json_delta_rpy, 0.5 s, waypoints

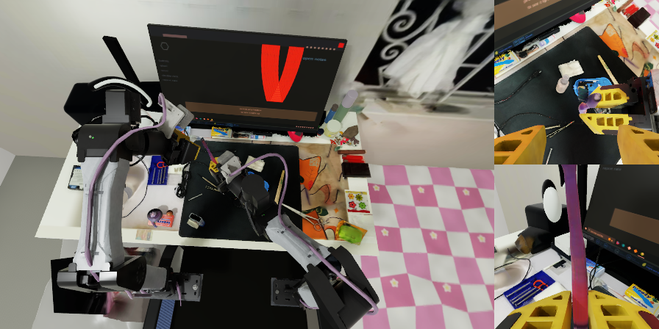R 349 82 232, 68 72 -11, 73 -68 1, 10. L 349 136 341, 39 -61 -69, -66 -71 26, 47. Camera 46 -19 901, 41 1 -91, 5 -100 2

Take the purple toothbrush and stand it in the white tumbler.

{"right": {"position": {"x": 0.1, "y": 0.1, "z": -0.4}, "rotation": {"roll": -0.1, "pitch": 0.1, "yaw": 0.0}, "grip": 0.00}, "left": {"position": {"x": 12.1, "y": -8.7, "z": -1.9}, "rotation": {"roll": 0.4, "pitch": -3.6, "yaw": 1.5}, "grip": 0.49}}
